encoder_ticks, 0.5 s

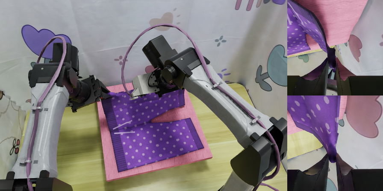R joints 27 99 101 -68 18 -74, 379 -128 240, 49 -10 -87, 87 15 47, 12. L joints -7 93 97 -74 16 -104, 349 108 246, 29 -31 -90, 96 12 27, 12. Camera -50 53 834, 54 -9 -84, -16 -99 0
2360,3172,3195,1271,2255,1211,12,1972,3109,3151,1207,2228,863,12

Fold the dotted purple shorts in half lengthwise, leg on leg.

2567,2788,2773,1410,2453,1389,0,1858,2819,2902,1232,2159,888,0
